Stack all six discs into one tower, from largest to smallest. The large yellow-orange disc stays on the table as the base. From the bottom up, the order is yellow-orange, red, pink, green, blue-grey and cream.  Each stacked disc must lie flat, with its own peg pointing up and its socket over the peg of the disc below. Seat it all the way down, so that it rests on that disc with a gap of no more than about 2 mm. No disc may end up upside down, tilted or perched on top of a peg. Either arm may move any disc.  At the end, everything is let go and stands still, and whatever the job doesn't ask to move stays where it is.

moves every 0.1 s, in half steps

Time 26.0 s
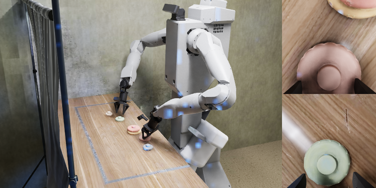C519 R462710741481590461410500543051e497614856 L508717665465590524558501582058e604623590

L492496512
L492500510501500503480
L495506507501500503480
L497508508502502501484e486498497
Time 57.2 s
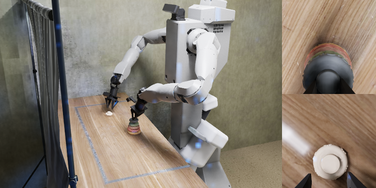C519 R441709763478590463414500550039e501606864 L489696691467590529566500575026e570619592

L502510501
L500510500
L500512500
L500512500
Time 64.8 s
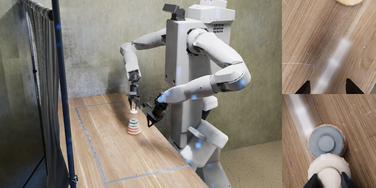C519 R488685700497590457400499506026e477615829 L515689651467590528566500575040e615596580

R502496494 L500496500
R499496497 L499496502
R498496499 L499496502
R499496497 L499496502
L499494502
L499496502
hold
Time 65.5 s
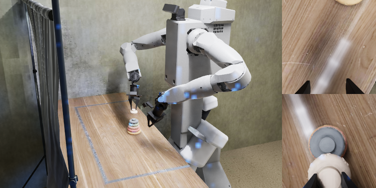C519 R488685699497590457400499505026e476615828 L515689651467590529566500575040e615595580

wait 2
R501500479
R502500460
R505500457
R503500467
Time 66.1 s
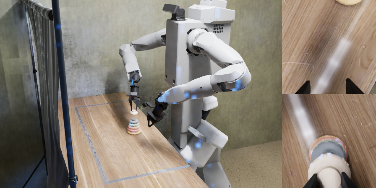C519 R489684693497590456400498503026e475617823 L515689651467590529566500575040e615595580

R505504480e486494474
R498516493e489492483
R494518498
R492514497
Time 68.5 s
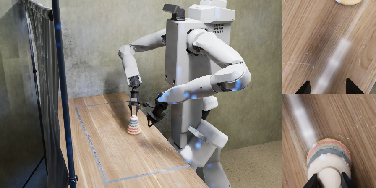C519 R489693691497590457400499505026e474619819 L515689651467590529566500575040e615595580

R502512501
R502512501e510516501
R499514502e510518501
R500500500
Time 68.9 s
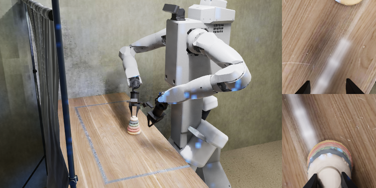C519 R489694690497590456400499504026e475620819 L515689651467590529566500575040e615595580

R500500500
hold
hold
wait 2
R500502500500500500515
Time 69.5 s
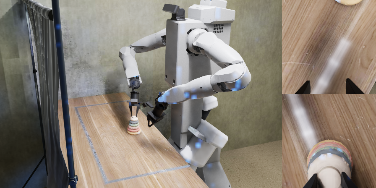C519 R489694690497590457400499504026e475621819 L515689651467590529566500575040e615595580

R500502500498500499515
R500502500498500499514
hold
hold
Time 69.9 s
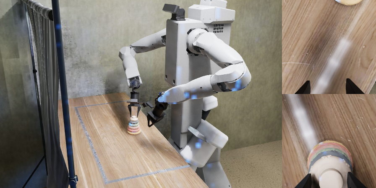C519 R489694690497590456400499504039e475620819 L515689651467590529566500575040e615595580

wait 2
R500486500
R498474499
R500450511
R496426522
R494418540
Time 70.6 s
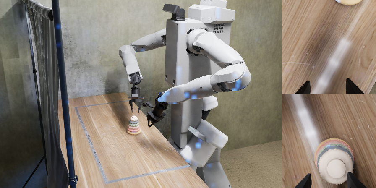C519 R491685692499590455400500503039e475617822 L515689651467590529566500575040e615595580

R491424554
R496444547
R496460535e497458533
R496478516e493470513
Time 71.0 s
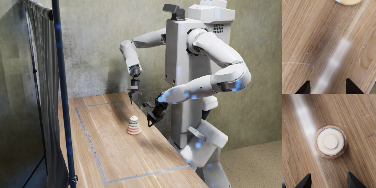C519 R490675701498590457400500504039e476611831 L515689651467590529566500575040e615595580

R495486502
R497492497
R501496498
hold
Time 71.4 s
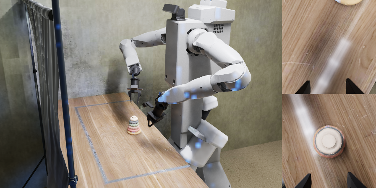C519 R489674701497590456400499504039e475609831 L515689651467590529566500575040e615595580

hold
hold
hold
hold
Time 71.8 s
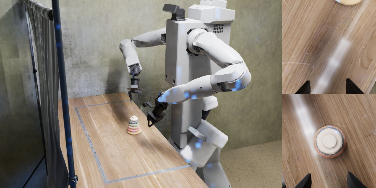C519 R489674701497590456400499504039e475609831 L515689651467590529566500575040e615595580

hold
hold
hold
hold
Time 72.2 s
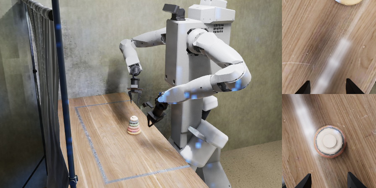C519 R489674701497590456400499504039e475609831 L515689651467590529566500575040e615595580

hold
hold
hold
hold
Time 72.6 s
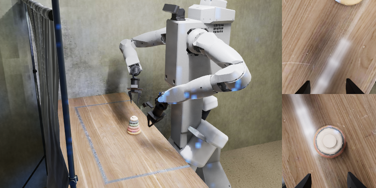C519 R489674701497590456400499504039e475609831 L515689651467590529566500575040e615595580

done
